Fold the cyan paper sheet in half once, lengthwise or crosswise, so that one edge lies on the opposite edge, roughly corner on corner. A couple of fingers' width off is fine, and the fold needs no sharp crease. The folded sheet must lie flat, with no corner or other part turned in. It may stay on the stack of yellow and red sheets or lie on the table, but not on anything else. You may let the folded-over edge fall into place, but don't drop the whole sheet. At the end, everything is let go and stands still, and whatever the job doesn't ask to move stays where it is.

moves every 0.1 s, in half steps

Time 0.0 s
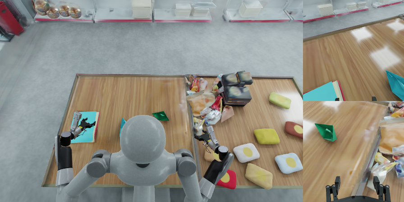C560 R599796352468559574591500540070e574770240 L383794377530559575593502462070e385756252

L494508494496486492500
L487516489489472485500
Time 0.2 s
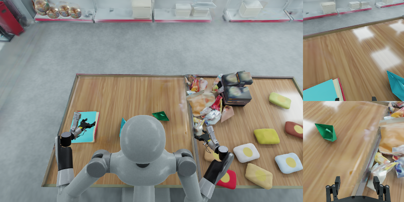C560 R599796352468559574591500540070e574770240 L382796376527560575595497469070e386757251

L487516487489468483493
L487514489489470483493
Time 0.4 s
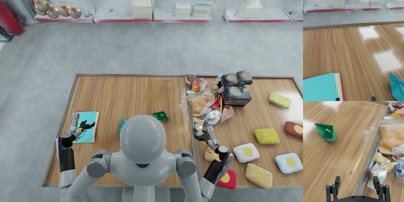C560 R599796352468559574591500540070e574770240 L380798375522562575598490480066e389760250

L487516487489470481492
L487514489489468483500
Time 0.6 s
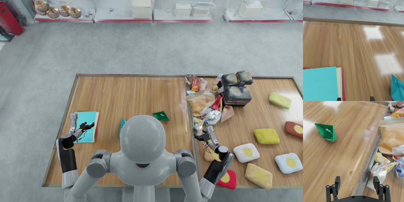C560 R599796352468559574591500540070e574770240 L378800373517565574598482492061e393763250

L487514489489468483494
L487512489491468482500
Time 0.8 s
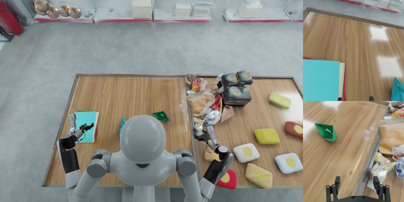C560 R599796352468559574591500540070e574770240 L377802371513567573597476505058e397768251

L485514489491468482494
L489514491491468480500e537536520
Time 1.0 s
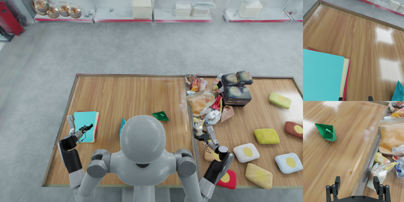C560 R599796352468559574591500540070e574770240 L376804370509570571594470518054e401772253

L487512491491468480494e523522515
L487516487489468483500
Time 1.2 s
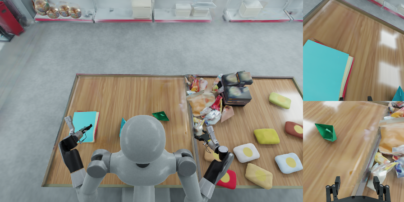C560 R599796352468559574591500540070e574770240 L374806369505572569589465530051e404774254

L485516487487468483494
L487518487487470483500e500504506
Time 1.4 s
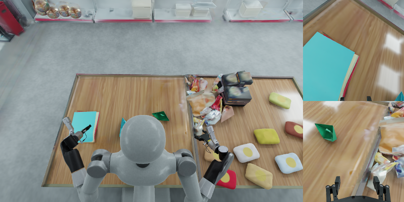C560 R599796352468559574591500540070e574770240 L373808367502575566582461542048e405775256

L487520487487470483494
L487518487489468483500
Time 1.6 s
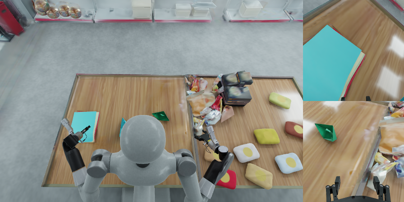C560 R599796352468559574591500540070e574770240 L371810365499579562574459553044e406776257

L487516491491468482494e498502506
L485516491489468483500e471480490
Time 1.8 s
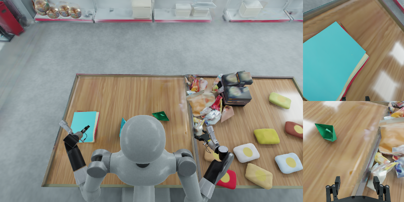C560 R599796352468559574591500540070e574770240 L370811365497580560563455563041e406777258

L485524481485470485494
L487522483487470483500
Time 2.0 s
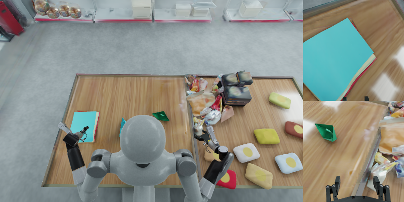C560 R599796352468559574591500540070e574770240 L369813363496583556556456570039e404776258

L487520485487470481494e465476492
L485518487487470483500e455468491
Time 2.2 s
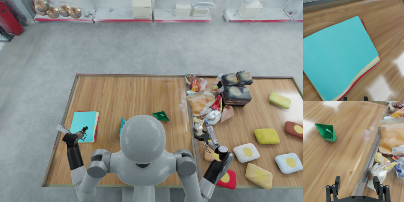C560 R599796352468559574591500540070e574770240 L368815362496585552543454578035e401774258

L483524479483470485494
L487524481485468483500
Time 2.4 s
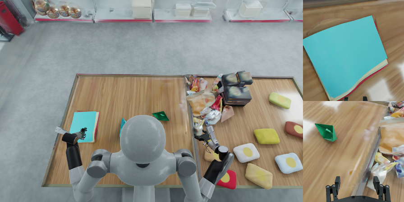C560 R599796352468559574591500540070e574770240 L366818359496589545528458586031e397772258

L489518489489472485494e470478500
L492512492493478488500e460466494
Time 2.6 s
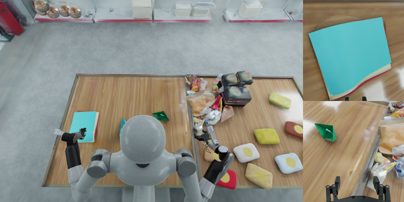C560 R599796352468559574591500540070e574770240 L365819358496591542517459590028e395770258

L487514487489482491500
L494510492494490494500
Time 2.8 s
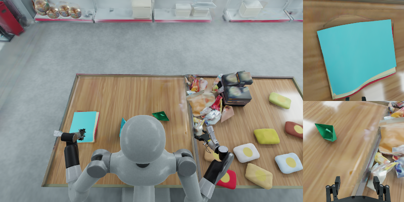C560 R599796352468559574591500540070e574770240 L364821357497592539511462592026e392768258

L496506496498492496500e480480497
L496506494496488494500e476474495
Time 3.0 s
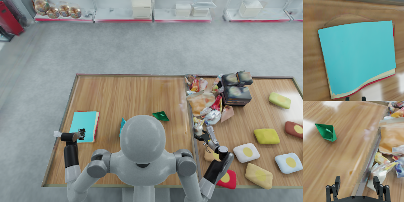C560 R599796352468559574591500540070e574770240 L364821357497592539507462592026e391767258

L491510488492488494500
L494510492494488492500
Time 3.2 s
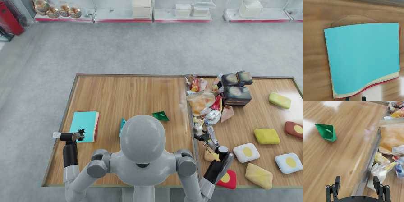C560 R599796352468559574591500540070e574770240 L363822356498593536502464593026e390765258

L496508494496488492500
L498504498498492496500e488488501
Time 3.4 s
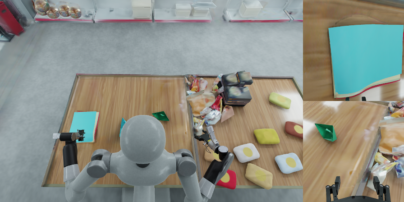C560 R599796352468559574591500540070e574770240 L363823356499594535497465594026e389765259

Le488488497
L498502496
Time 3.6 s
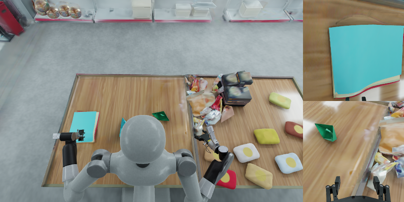C560 R599796352468559574591500540070e574770240 L362823356499594535497465594026e388764259

hold
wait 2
L479520491
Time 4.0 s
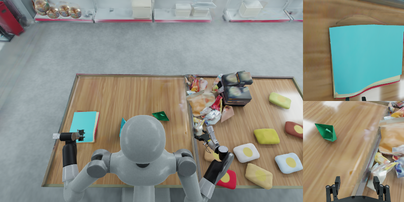C560 R599796352468559574591500540070e574770240 L362823355499594535497465594026e388764258

L459542482
L453548477498496500500
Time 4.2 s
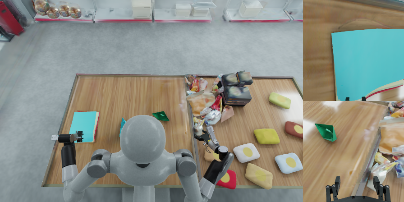C560 R599796352468559574591500540070e574770240 L357828353499594535496465594026e388764258

L459552478
L465558482
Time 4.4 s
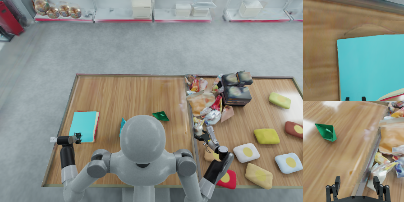C560 R599796352468559574591500540070e574770240 L353833351498594534496466594026e388764259

L469554486
L481534491
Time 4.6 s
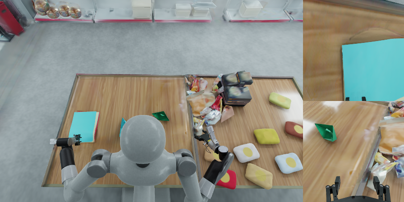C560 R599796352468559574591500540070e574770240 L350838350498594534495466594026e388765259

L490528497500498500500e515520511
L492530500e519524513
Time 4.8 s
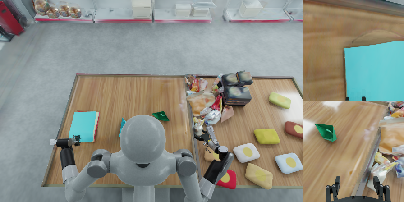C560 R599796352468559574591500540070e574770240 L349841349498594534495466594026e389766260

L496530502502496498500
L496516502
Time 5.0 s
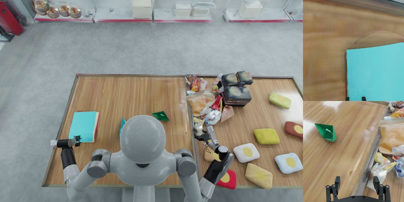C560 R599796352468559574591500540070e574770240 L349844349498594534494466594026e390768261

L500514500
L500516502
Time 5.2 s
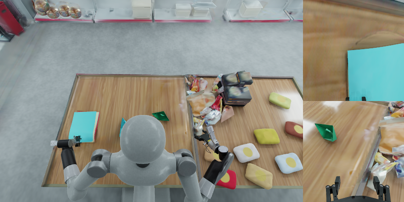C560 R599796352468559574591500540070e574770240 L348845349498594534494466594026e391768261

L500516500e513516509
L500510502e515516509
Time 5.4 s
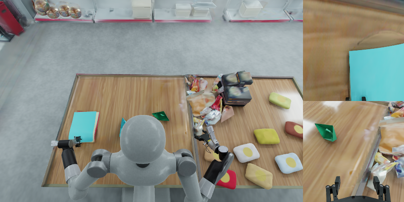C560 R599796352468559574591500540070e574770240 L348847349498594534494466594026e392769262

L500508504
L498508502
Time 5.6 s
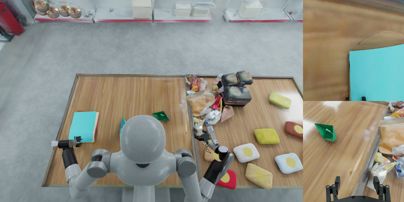C560 R599796352468559574591500540070e574770240 L348848349498594534494466594026e392770263

L500506502
L502506502500500500487
